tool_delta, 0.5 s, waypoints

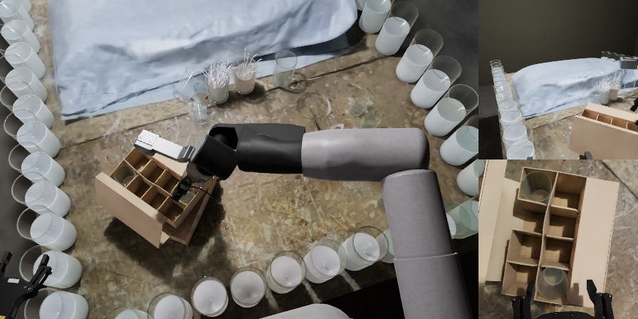R -137 909 335, -34 93 15, 43 1 90, 70. L -426 800 127, 9 26 96, 100 0 -9, 70. Camera 1093, 0 92 40, 100 0 0

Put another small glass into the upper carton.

R467640481504532509501
